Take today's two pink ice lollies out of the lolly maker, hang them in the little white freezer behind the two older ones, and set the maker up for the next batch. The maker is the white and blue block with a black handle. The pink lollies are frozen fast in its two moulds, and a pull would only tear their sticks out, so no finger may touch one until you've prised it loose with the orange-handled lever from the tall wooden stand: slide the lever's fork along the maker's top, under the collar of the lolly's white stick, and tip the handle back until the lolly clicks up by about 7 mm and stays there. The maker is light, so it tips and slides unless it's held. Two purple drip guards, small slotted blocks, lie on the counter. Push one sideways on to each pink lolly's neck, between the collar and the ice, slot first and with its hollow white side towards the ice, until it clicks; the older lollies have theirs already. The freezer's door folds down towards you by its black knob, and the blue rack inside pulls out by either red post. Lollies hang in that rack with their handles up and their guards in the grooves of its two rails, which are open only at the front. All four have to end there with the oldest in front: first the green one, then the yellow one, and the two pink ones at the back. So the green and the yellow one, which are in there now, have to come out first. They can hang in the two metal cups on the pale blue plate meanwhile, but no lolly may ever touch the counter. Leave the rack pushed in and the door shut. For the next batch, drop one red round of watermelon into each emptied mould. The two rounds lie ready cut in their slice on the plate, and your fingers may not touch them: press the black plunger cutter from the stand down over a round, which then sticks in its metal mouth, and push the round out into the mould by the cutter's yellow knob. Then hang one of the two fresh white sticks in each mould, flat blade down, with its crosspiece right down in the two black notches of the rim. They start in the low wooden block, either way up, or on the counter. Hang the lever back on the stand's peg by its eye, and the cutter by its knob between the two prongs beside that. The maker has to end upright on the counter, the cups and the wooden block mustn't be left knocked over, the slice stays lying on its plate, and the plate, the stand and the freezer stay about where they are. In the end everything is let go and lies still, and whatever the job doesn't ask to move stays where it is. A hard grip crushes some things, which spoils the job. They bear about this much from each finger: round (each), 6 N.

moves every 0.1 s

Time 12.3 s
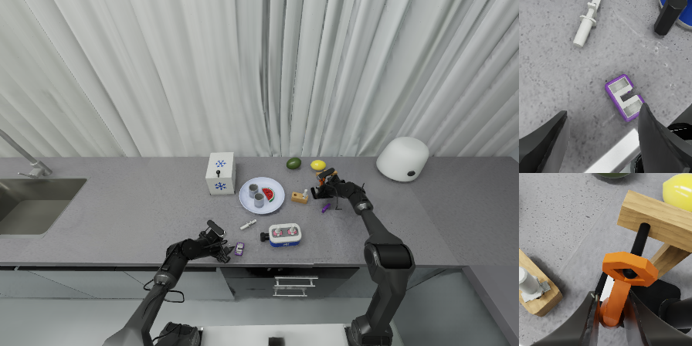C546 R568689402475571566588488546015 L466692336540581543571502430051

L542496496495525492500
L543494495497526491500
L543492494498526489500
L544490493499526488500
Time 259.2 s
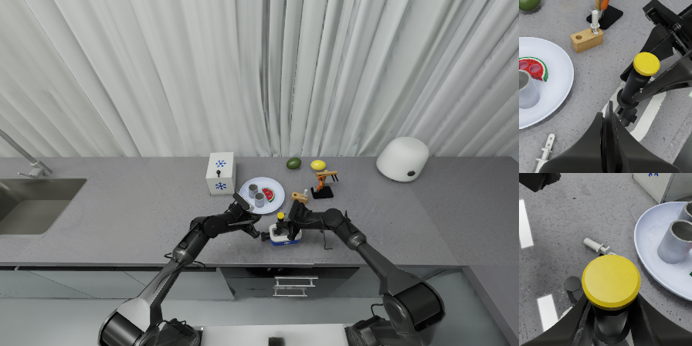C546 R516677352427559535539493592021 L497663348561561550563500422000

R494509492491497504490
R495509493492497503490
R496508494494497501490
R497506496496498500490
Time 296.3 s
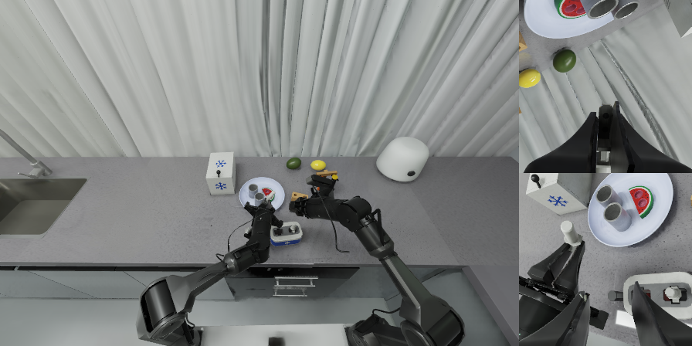C546 R527646347451570552586549514029 L504661364512533594416453527009

R504486508508503501500 L525499478500508499492
R504488508508502500500 L521499482500507499492
R504488508508502500500 L515500487500505500492
R504488508508502500500 L513499489500504500492
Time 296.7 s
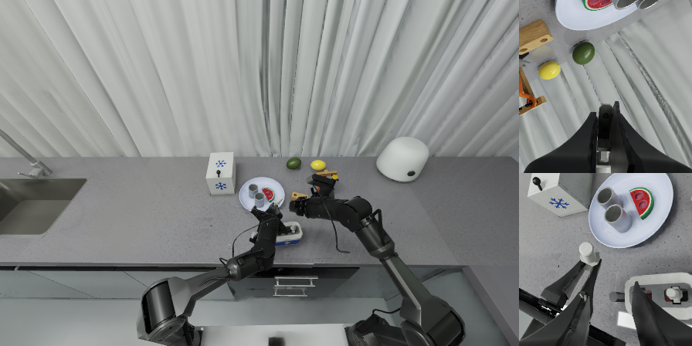C546 R527645348451569553586550514029 L511661359518533593418453533009

R503489508507501500500 L512499490500504500492
R502492506505501500500 L511499491500503500492
R501495504503500500500 L511500491500503500492
R501498502 L511500492500503500492
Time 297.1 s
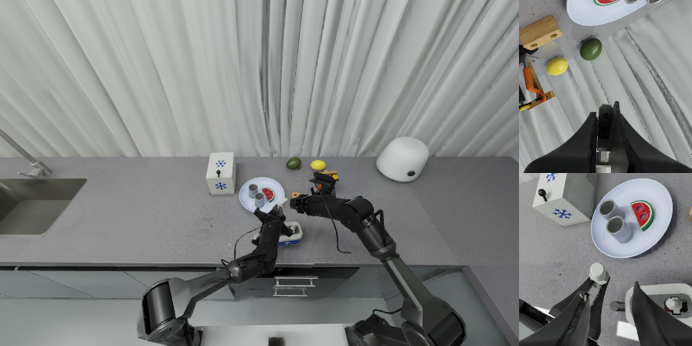C546 R527643349451566557586549516029 L513661357521533592419454535009

L511501492500503500492
L510501493500503500492
L508500494
L506500496
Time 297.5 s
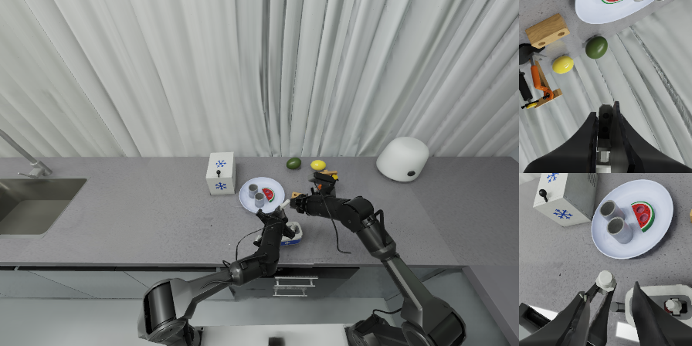C546 R527643349451566557586549516029 L515661355523533592419454537009

L505500496
L504500497
L503500497
L503500497
L503500498
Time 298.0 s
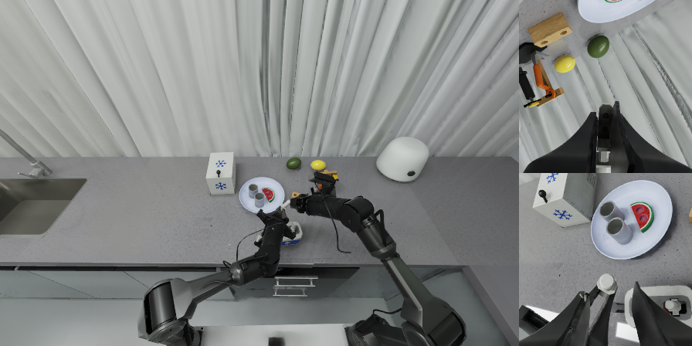C546 R528643349452566557586549516029 L516661355523533591420454537009

L502500498
hold
hold
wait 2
R495507504500501499500
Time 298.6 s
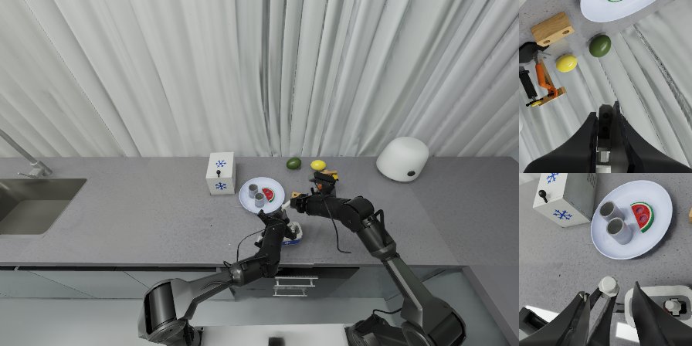C546 R528643349452566557586549516029 L517661354524533591420454538009

R491512507499502499500
R491513507
R490518507497502499500
R490520507497502498500
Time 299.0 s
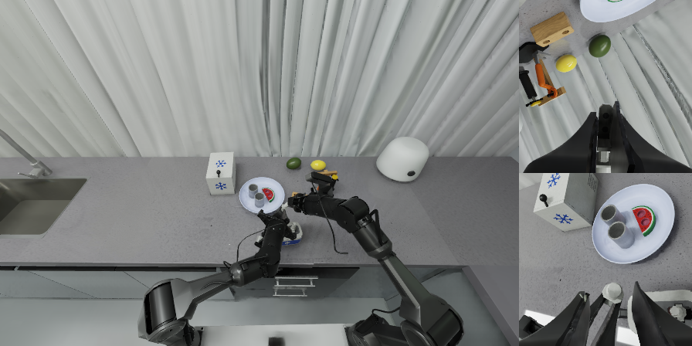C546 R526644351452565559586549515029 L517661354524533591420454538009

R491519508497502498500
R493517506497501499500
R493515506
R494515506
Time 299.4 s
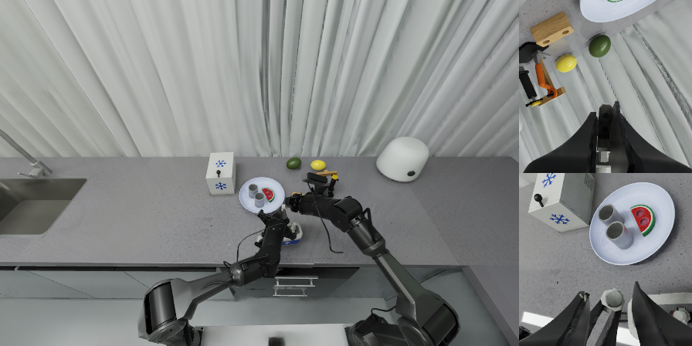C546 R524646352453566559586549514029 L517661354524533591420454538009

R493515506
R493516505
R494514503
R495512502
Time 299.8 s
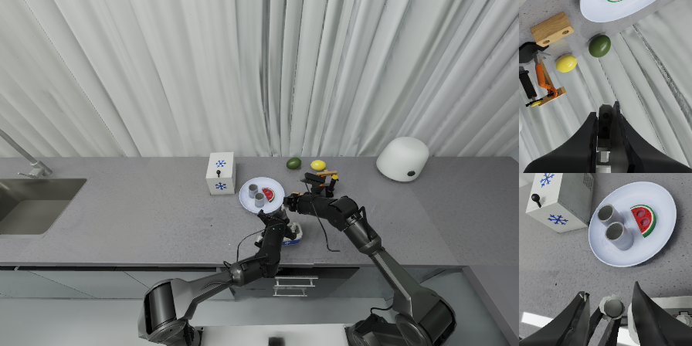C546 R523648354454566559586549513029 L517661354524533591420454538009

R496510501
R496509500
R496509500
R496509500
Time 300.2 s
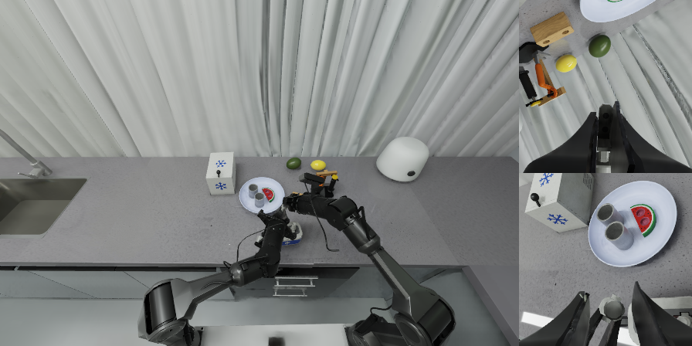C546 R523649354454566559586549513029 L517661354524533591420454538009

R498507500
R499504500499500499471
R500502500500500499471
R500501500500500499485
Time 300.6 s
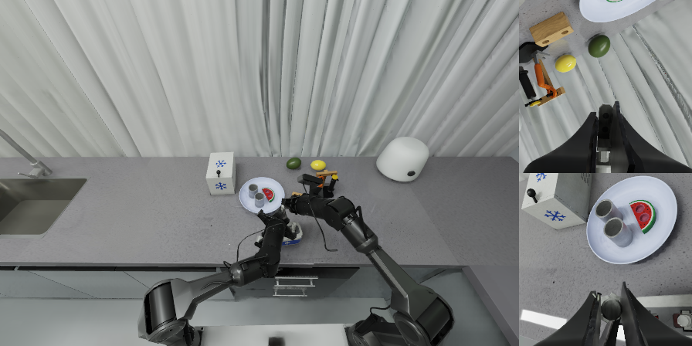C546 R522651354454567558587548513012 L516661355523533591419454537009

R501500500500500500488
R501500500500500500488
R500500500500500500488
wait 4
L500500500500500501518
L500500500500500501518
L500500500500500500513
